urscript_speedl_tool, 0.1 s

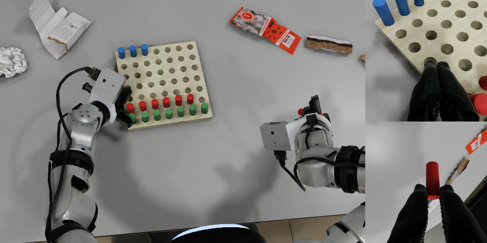R 247 867 324, 18 78 61, -26 -56 79, 12. L -122 939 405, 41 60 69, 86 1 -51, 0. Camera 963, 0 94 34, 100 0 0

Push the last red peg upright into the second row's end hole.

speedl(in_tool([0.088, 0.083, -0.011, -0.03, 0.29, -0.68]), a=5) # right
rq_move(255) # right
speedl(in_tool([-0.002, 0.005, -0.006, -0.03, 0.02, 0.01]), a=5) # left
rq_move(255) # left
